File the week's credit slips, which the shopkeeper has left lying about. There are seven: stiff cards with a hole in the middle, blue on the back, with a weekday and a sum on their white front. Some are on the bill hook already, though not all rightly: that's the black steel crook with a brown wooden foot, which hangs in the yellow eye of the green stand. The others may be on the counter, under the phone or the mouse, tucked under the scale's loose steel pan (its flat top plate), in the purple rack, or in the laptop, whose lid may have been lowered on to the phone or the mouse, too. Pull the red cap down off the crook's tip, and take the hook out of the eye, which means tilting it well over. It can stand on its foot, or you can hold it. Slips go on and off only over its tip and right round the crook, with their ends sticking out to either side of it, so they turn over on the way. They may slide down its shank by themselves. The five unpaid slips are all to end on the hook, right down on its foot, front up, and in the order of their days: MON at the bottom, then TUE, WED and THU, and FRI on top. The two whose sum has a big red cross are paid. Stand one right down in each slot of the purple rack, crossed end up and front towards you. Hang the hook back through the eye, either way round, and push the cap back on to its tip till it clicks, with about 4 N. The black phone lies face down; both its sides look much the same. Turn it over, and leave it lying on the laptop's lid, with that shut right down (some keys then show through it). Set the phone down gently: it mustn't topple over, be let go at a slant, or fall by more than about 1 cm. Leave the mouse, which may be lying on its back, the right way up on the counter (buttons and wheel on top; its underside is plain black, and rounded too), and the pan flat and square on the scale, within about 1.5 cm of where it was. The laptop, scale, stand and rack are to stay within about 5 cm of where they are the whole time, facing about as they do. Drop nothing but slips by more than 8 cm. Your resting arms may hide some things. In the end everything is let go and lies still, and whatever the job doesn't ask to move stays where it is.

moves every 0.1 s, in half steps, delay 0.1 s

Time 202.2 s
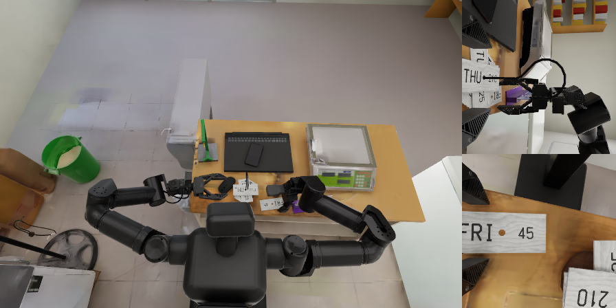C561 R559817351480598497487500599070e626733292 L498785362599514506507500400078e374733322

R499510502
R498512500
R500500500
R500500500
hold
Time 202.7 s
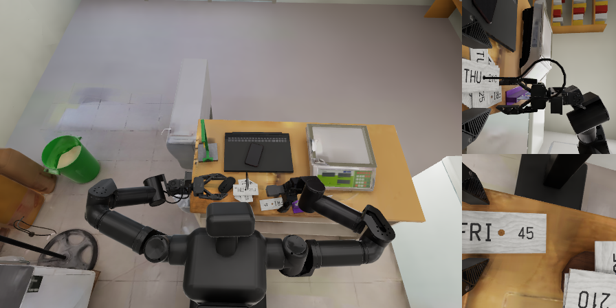C561 R559817351480598497486500599070e626733292 L498785362599514506507500400078e374733322

hold
R499496502
R499492502
R499494502502500500475
R499496502502500500475
R499498502502500500481
R500500498500500500490
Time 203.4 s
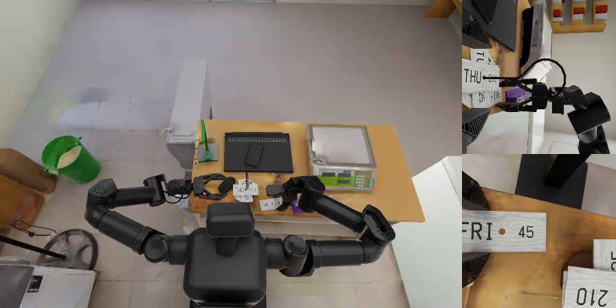C561 R559817352480598498486500599055e626733292 L498785362599514506507500400078e374733322

R500500498500500500490
R500500498500500500490
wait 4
R501468504500500502490 L511484520525498508505
R501434506502500501490 L522468540551494516505
R507414546527498508490 L532446554566494519500
R509410572547498515490 L534444556571494522500
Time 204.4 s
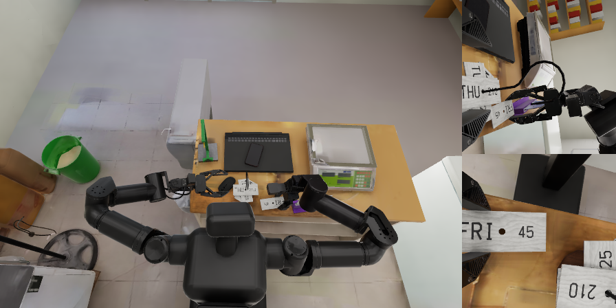C561 R559809353478598500486497599055e627731289 L500782367597520514509524403081e374730323

R520414590560498520490 L536440557573494521500
R519420602569498522490 L538440555573494519500
R510426602569500522490 L537440553571494520500
R493428598567498523490 L537442551571494522500
R469434594563498522490 L541442550571494522500
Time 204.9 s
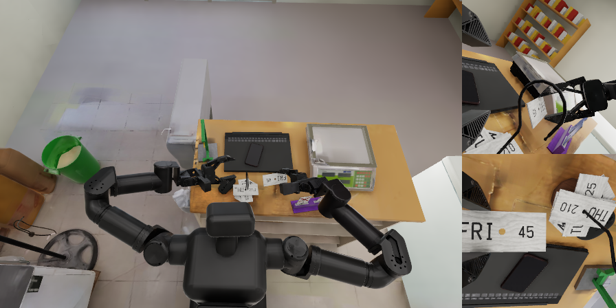C561 R560787378459575552490439579055e627725271 L508770383590524536504580439082e379721328

R456438591559498521490 L545446549569494522500
R438440583556494519490 L554470536542498512500
R435446581554494520490 L561492524515502504500
R443460563541496517490 L537506516
R456476546530496511490 L515504503
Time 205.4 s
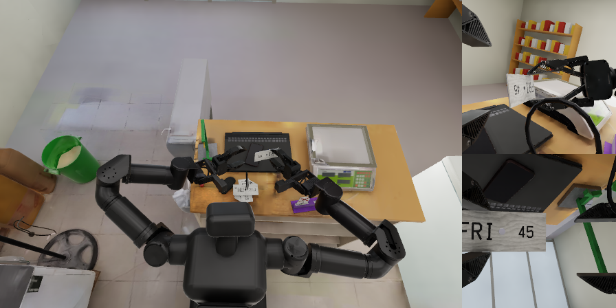C561 R547769401448528580503406535055e627729279 L519762394586518548494597475082e389713338

R477488524515498504490
R493502506
hold
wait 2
L518506506500502498500
L530510513
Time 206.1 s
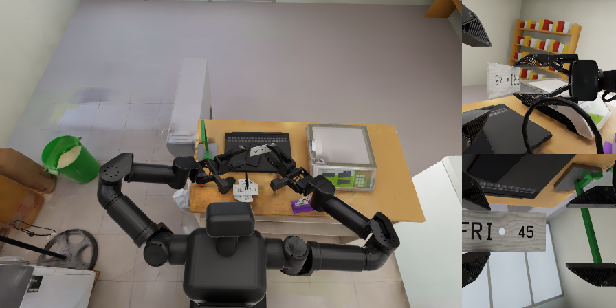C561 R543767406446519582506404526055e627731286 L521762395586518548494597475082e391713340

L527512510
L523508509
L521506511
L519506510500502500500
L514504505
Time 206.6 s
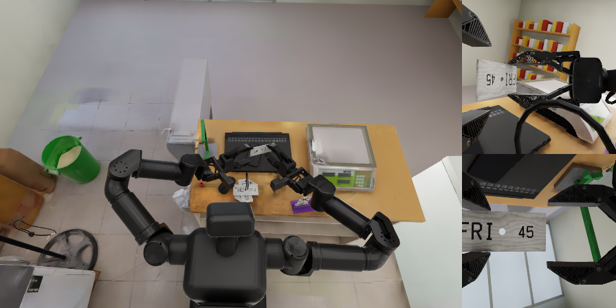C561 R543767406446519582506404526055e627731286 L527764398586517547495597475082e397714345

L510504506
L512504505
L512504505
L514502505
L512502505
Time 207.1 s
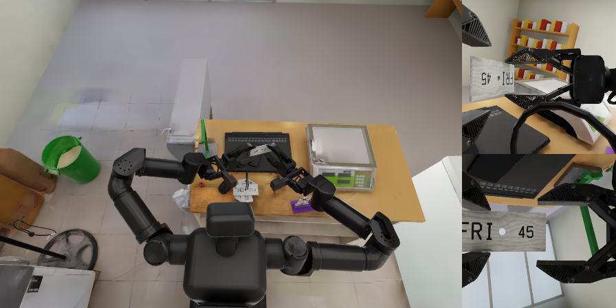C561 R543767406446519582506404526055e627731286 L530765399587517547494597475082e400714347

L507502502500500500462
L500502502500500500462
L499500502500500500470
L500500500500500500487
L500500500500500500490
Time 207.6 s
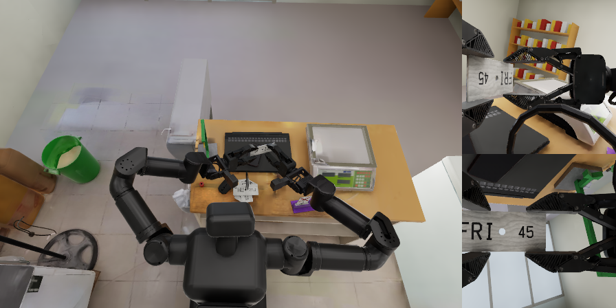C561 R543767406446519582506404526055e627731286 L531765400587517546494596474055e401715348

L500500500500500500490
L500500500500500500490
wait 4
R500500500500500500522
R500500500500500500522
R500500500500500500518
R500500500500500500508
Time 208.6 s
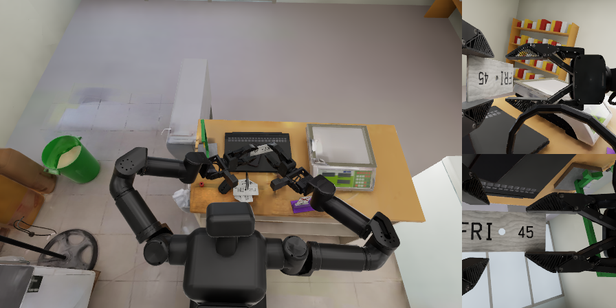C561 R543767406446519582506404526072e627731285 L531765400587517546494596474055e401715348

hold
hold
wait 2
R520494471
R538488444
R532506418490504511527 L462504487517506502490
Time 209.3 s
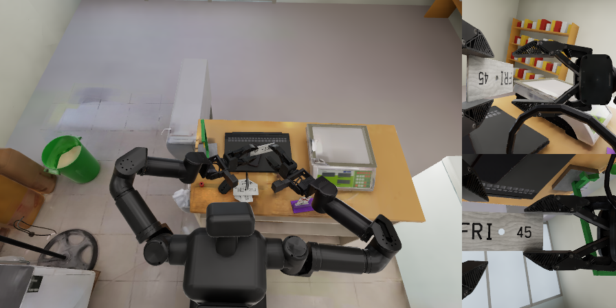C561 R545766402445518582506404526076e627730281 L531765400587517546494596474055e400715347

R511526403478506520527 L426508473535514502490
R486548390468506528521 L389518467544518504490
R475558389463506534509 L374520463550520504490
R464570387456508539500 L366520465552518504490
R464574393453510544500 L367518468552518504490
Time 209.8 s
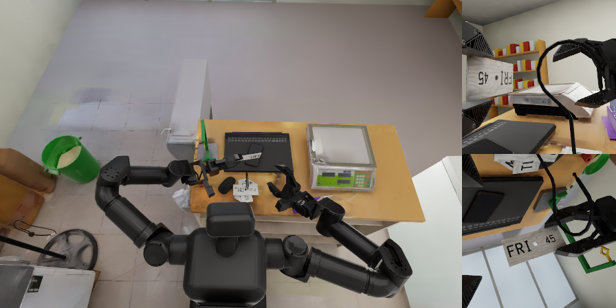C561 R544775376444525579529416547104e625725262 L510768389594503534491599514055e386717336

R458582401451512551500 L376516462557520507490
R458592409445514554500 L384516454562522510490
R453596433444514557500 L425512436563524514490
R457596457446514558500 L460508427566524519490
R450590481455510550500 L505498410567526523490
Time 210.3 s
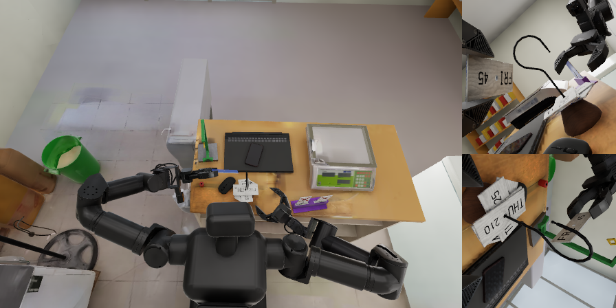C561 R533795356439531573566468568104e625727264 L485773374599501510492574567055e372721318

R451590500461510542500 L531496406566526525490
R451566520479504524500 L554492409563524522490
R456550529493498506500 L565496419562518518490
R475522523 L579502454546504503490
R492504508 L588504491530494487490
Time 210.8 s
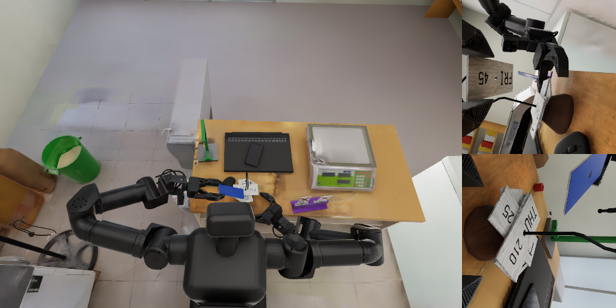C561 R522812358435531569573501568104e626742287 L495774353598520499496522598055e369723311

R501500504 L581524495515494486490
L571532495509496487490
L540522494504498493490
L514516488
L501504498
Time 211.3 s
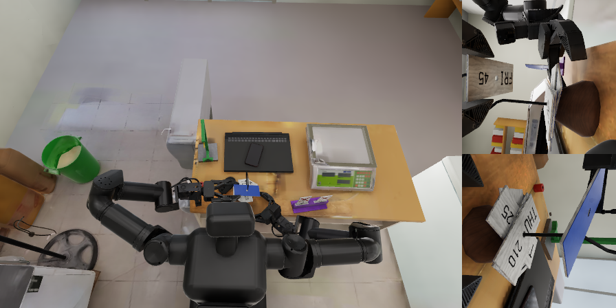C561 R521812359435531569573500568104e626743289 L511777354599510507492508599055e379725329

hold
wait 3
R489504515
R478506528
R480502521
R483500516500500498500
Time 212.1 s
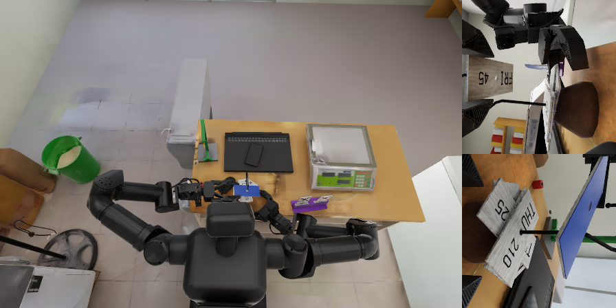C561 R519813362435531570573501568104e625744293 L511777354599510507492508599055e379725329

R486504518
R481496517
R488498511
R492500508
R492500508
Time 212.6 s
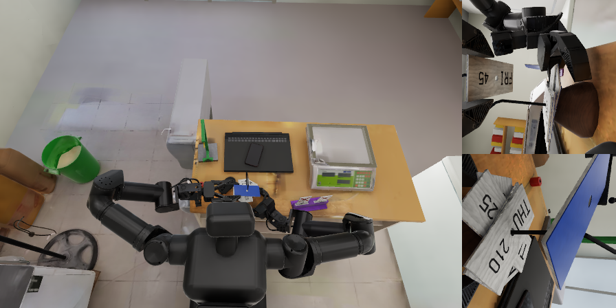C561 R515813366436532570573500568104e623746297 L511777354599510507492508599055e379725329

R492500510
R492500510
R494500508
R494500508
R497500505500500500466
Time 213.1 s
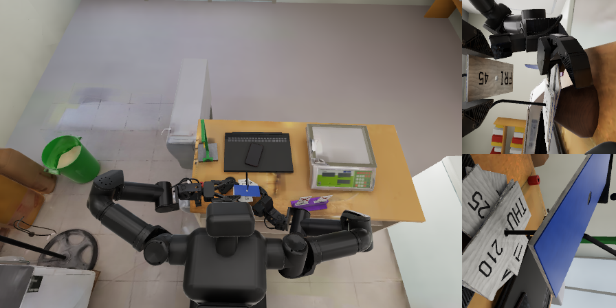C561 R513813368436532570573500568104e622747300 L511777354599510507492508599055e379725329

R499500502502500500466
R500500500500500500470
R500502500500500500480
R500502500500500500480
R500502498500500500480
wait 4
L500494498
L500488498498498499490
L500490498
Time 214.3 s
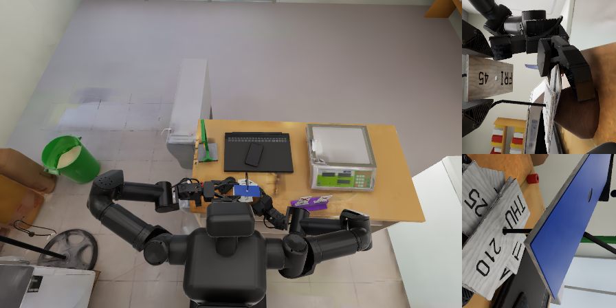C561 R513813369436531570574500568090e622747300 L511777354599510507492508599055e379725329

L498494499
L500494500
L500490500
L502490500
L502490500
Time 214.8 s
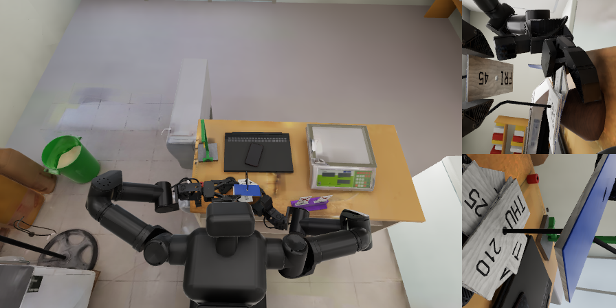C561 R513813369436531570574500568090e622748300 L511775354599510508491509599055e378724328

L501490498
L501486498
L500484500
L500488500
L500488500
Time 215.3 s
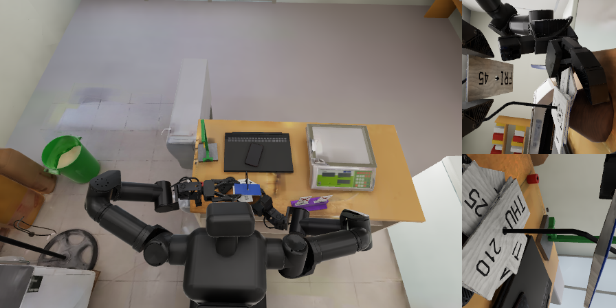C561 R513813369436531570574500568090e622748300 L512772354599510508491509599055e377723327

L500486498
L500488498
L500494498
hold
hold
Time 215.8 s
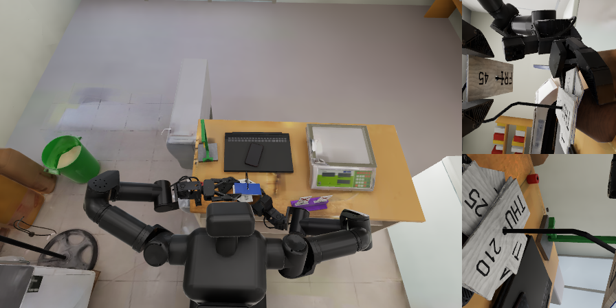C561 R513813369436531570574500568090e622748300 L512770354599510508491509599055e377722326

hold
L500480500492500500490
L500460500481498498490
L501454504462496497490
L499462506443494495490
L500468508439494494490
L500472510437494495490
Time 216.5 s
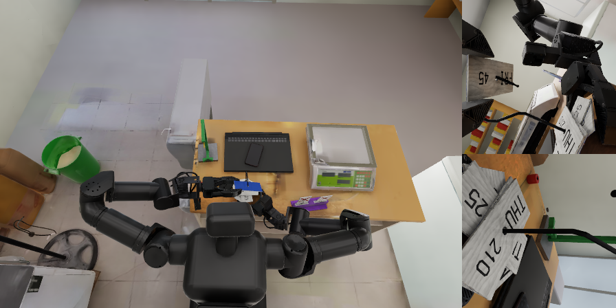C561 R513813369436531570574500568090e622748300 L511763355599510508488545589055e375718323

L499476515437494497490
L500478516439494496490
L499482521439492496490
L499486521437492497490
L499490523437494495490
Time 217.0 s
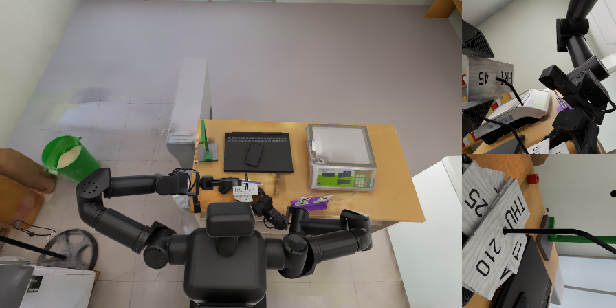C561 R513813369436531570574500568090e622748300 L511759358599511508486588545055e377713323

L500492525437494495490e519478520
L498496525436492497490e520482522
L497500523436492497490
L498504525435492495490
L499506529435492495490
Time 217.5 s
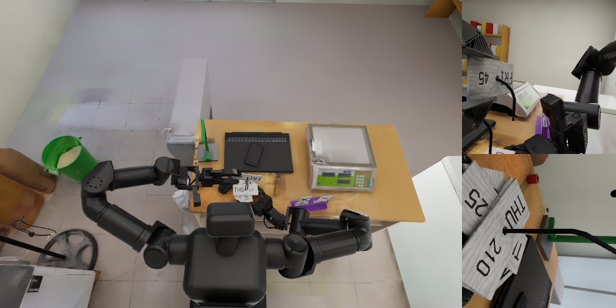C561 R513813369436531570574500568090e622748300 L511757363599512508489598484055e381710328

L498510527435492495490
L497512523435490495490
L497518523434490498490
L497520521434490498490
L498522517435490495490e502520508
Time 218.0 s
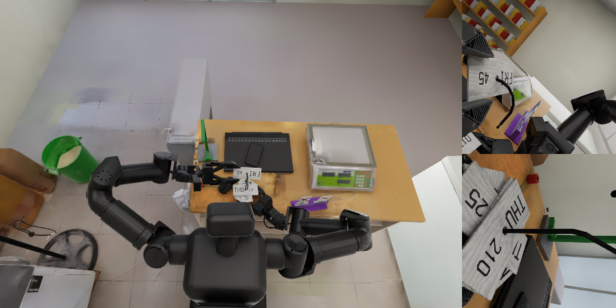C561 R513813369436531570574500568090e622748300 L510759369599513508496570429055e384711333

L499524513433490496490e498522507
L498526509433490496490
L498528507433492496490
L499532502433492496490
L500532498434490498490
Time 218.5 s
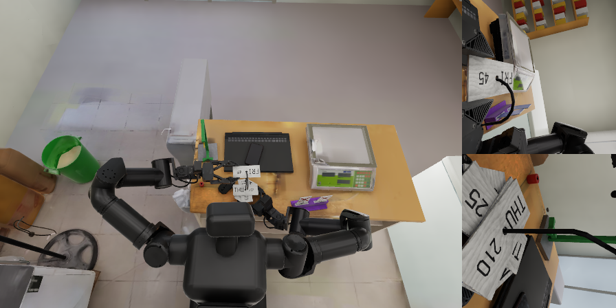C561 R513813369436531570574500568090e622748300 L510765372599513508506516401055e384714334

L502530491434490498490
L501526487433492496490e490514494
L501528479441494496490e488520493
L502528475449494494490
L504534466477498497490
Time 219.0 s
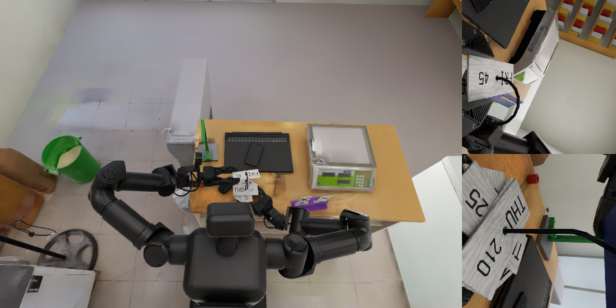C561 R513813369436531570574500568090e622748300 L510772370599514508513458410055e383717334

L503538460504502501490
L502538467532504503490
L503536477550508504490
L501540487555508505490
L499546496553508506490
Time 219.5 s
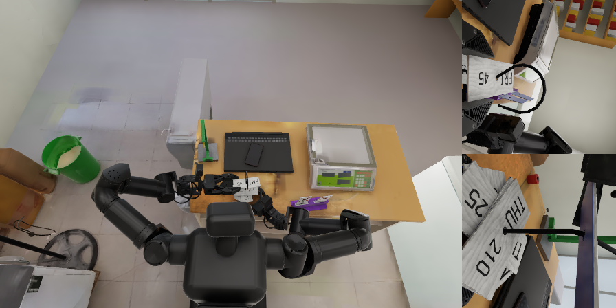C561 R513813369436531570574500568090e622748300 L511780363599514508511481402055e384723336

L500552500530504503490
L500554502510502500490e509546512
L500536498502500500524e503532503
L500516498498500500524
L501502498498500500519
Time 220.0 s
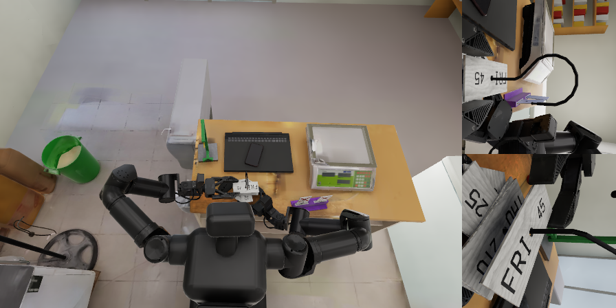C561 R513813369436531570574500568090e622748300 L511789363599514508508501400065e387730339

L500500500500500500507
hold
hold
hold
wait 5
R500498500500500500514 L468494497
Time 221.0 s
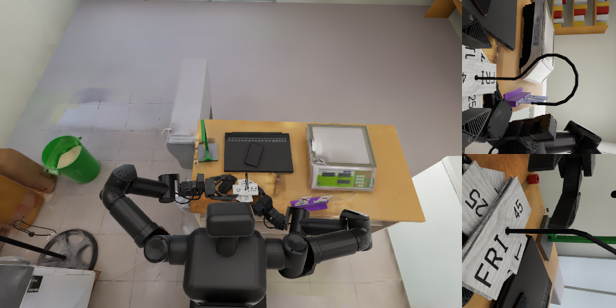C561 R513813369436531570574500568090e622747300 L511789363599514508508500400078e386730338

R500498500500500500514 L437488495
R526494473500500500512 L411494507499490502467
R551484448502500501506 L402500513497482505467
R571482436 L392518522493466512475
R576476432500500500500 L384530532491452514491e420532322
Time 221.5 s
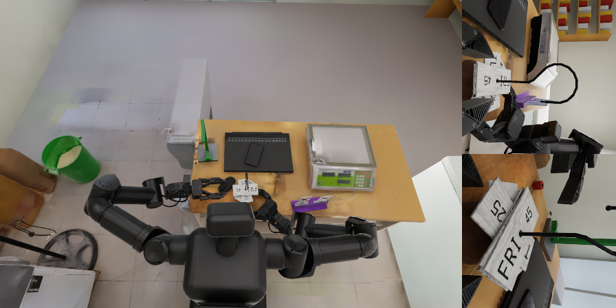C561 R519812361435532569573499569104e625743291 L492791363597518515516498401051e375730321

R577442461499482496500 L406522527493448512500e437598264
R548452493499486496500 L441502520497458505500
R552424520509484494500 L435500522496448507500
R546406479504456491460 L420526517490436517500
R563386464506446484460 L417532506486428518500
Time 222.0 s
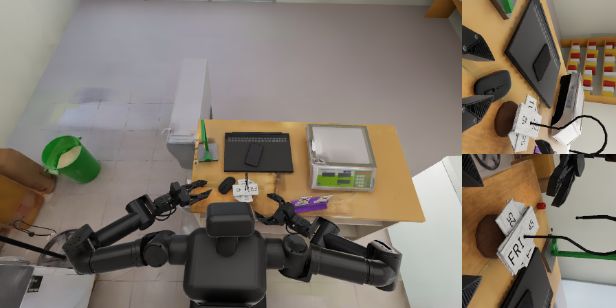C561 R533802350424536553557501582102e627729268 L470799368578534553557497418046e366746277

R528412489507436480460 L436530497487442515500
R498440525509428479460 L453524493489456513500e518518455
R467462559507422480473 L478514495494478508500e511514479
R452478584507422480484 L501496498
R441480588508422484493
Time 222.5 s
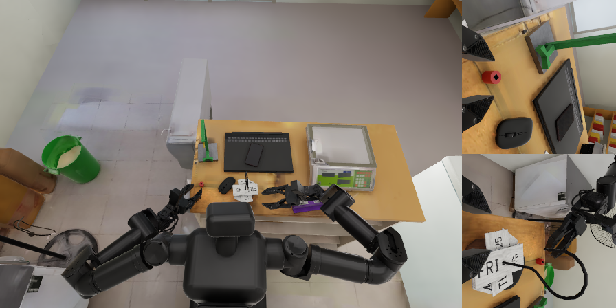C561 R535789350414551498496497600045e626729278 L457806369547547574584500446046e371751260

R443484588506422484500
R449486578504434485500
R453486569505446488500
R475488541505472495500
R486492520504494501500 Le496492507
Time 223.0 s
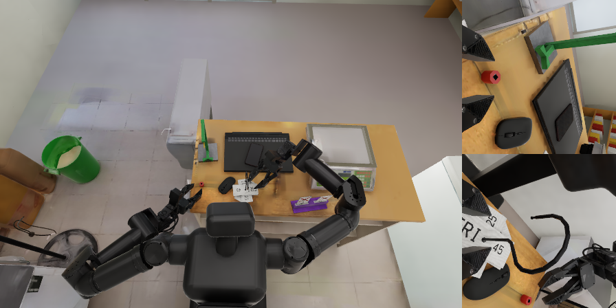C561 R524787366437561452441502581041e612738324 L457806369547547575584500446046e371751260

R502494508 Le496492507
R499494504 L500504498
R499494502 L500504498
R499494502
R499494504
R499494504
R499494502
R499494502
R499494502
R499494502
R499494502
R499494502
R499494502
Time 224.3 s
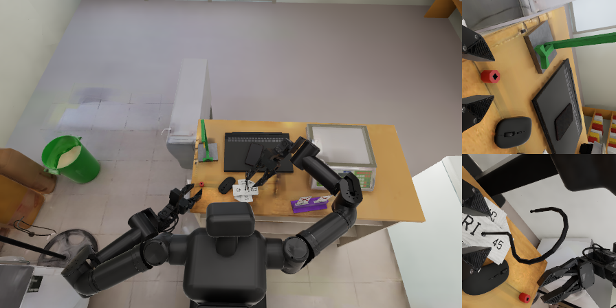C561 R523787367437562452440501580041e610738327 L457805369547547575584501446046e370750261

R499496502
hold
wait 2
R488512493501498498500 L505514513
R478522485 L510526522
R479522482 L510520522
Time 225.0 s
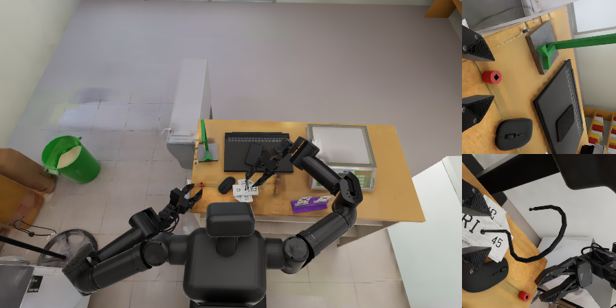C561 R521787367437563453440499580041e610738327 L458808370547547575585500447046e369750264

R486522483 L511512522
R486520485 L511510522
R487518487 L511506518
R492512492 L505500513
R494512491 L505500513
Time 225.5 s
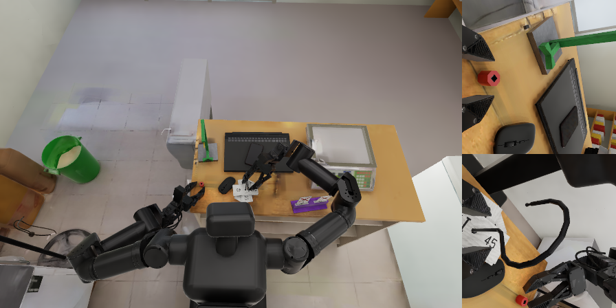C561 R518791364438563453439499579041e610739327 L460812374547548574584500446046e368752273

R494512491 L507502513
R493512489 L507500513
R494512491 L505500513
R494512491 L505502511
R494510491 L504500509
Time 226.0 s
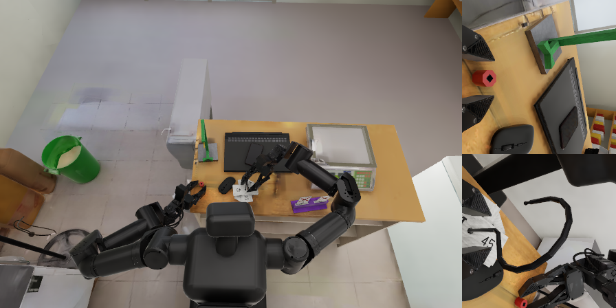C561 R516792363438563453439499579041e609740328 L461813376547547574584500446046e368754276

R497508495498498500460 L502498508501498498463
R499506496498498500460 L499498506501498498463
R500506498500500498471 L500498502500500500473
R500504498500500498490 L500496502500500500488
R500504498 L500496502500500500488
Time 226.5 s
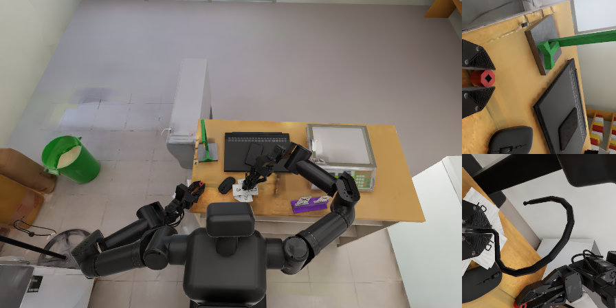C561 R515793362438562452439500579005e609740328 L462814377547547575585500447022e369756276

R500504498 L500496502502500500488
R500504498 L500496502
R501504498
R501504498
R500504498
